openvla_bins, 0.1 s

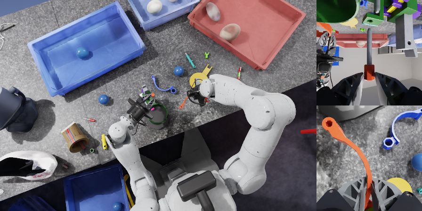R 200 -59 1159, -23 10 97, -17 -98 6, 7. L -31 -47 1030, 59 -68 43, -79 -60 14, 16. Camera 1257, 0 -24 -97

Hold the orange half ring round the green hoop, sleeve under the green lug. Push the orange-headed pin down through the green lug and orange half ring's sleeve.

124 129 127 124 129 140 0 128 128 128 128 128 128 0
